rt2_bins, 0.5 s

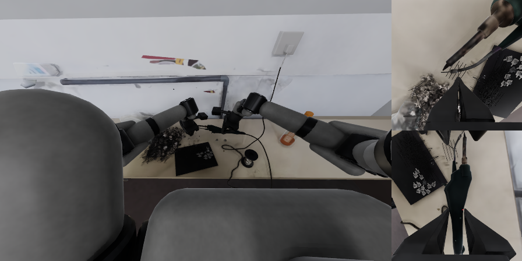R 517 -86 90, 8 33 -94, 96 -28 -1, 31. L 536 87 36, 8 -14 -99, -86 -51 0, 0. Base. Camera 63 61 559, 69 0 -72, 0 -100 0

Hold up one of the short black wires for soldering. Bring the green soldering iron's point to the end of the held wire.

0 129 127 125 128 127 128 255 136 125 132 118 125 156 255 128 128 128
